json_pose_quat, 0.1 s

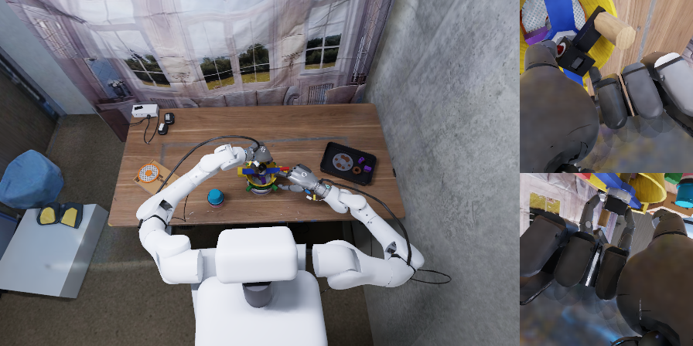R 406 -105 209, 34 62 -71, -66 -39 -65, 36, tips -52 -145 231, -50 -190 233, -17 -148 130, 6 -146 128, 25 -145 122. L 494 -33 183, 21 21 -96, 71 -70 0, 50, tips -83 137 220, -85 198 220, -37 148 124, -17 150 123, 3 155 118. Camera -130 -5 1335, 46 -2 -89, -5 -100 -1
{"right": {"position": [0.406, -0.105, 0.209], "rotation": [0.380, -0.833, 0.402, -0.019], "gripper": 0.036, "thumb": [-0.052, -0.145, 0.231], "index": [-0.050, -0.190, 0.233], "middle": [-0.017, -0.148, 0.130], "ring": [0.006, -0.146, 0.128], "little": [0.025, -0.145, 0.122]}, "left": {"position": [0.494, -0.033, 0.183], "rotation": [0.057, -0.913, -0.381, -0.138], "gripper": 0.050, "thumb": [-0.083, 0.137, 0.220], "index": [-0.085, 0.198, 0.220], "middle": [-0.037, 0.148, 0.124], "ring": [-0.017, 0.150, 0.123], "little": [0.003, 0.155, 0.118]}}

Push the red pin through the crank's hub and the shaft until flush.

{"right": {"gripper": 0.039}, "left": {"position": [0.489, -0.031, 0.182], "rotation": [0.058, -0.912, -0.381, -0.137], "gripper": 0.034, "thumb": [-0.080, 0.143, 0.219], "index": [-0.082, 0.190, 0.220]}}
